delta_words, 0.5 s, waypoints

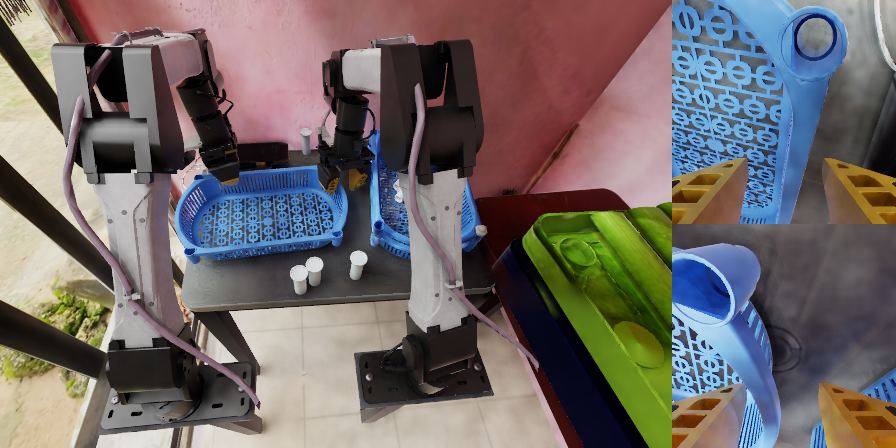R 37 483 470, -5 98 -20, 91 13 39, 44. L -204 472 485, 18 97 -17, -28 21 94, 45. Camera 494, 4 80 60, 100 -5 0

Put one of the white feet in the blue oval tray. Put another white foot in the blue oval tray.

R right 23 up 63 near 171 tipaway 10 cw 12 tipright 4 open 1 L right 36 up 40 away 45 tipaway 15 cw 23 tipleft 13 open 1
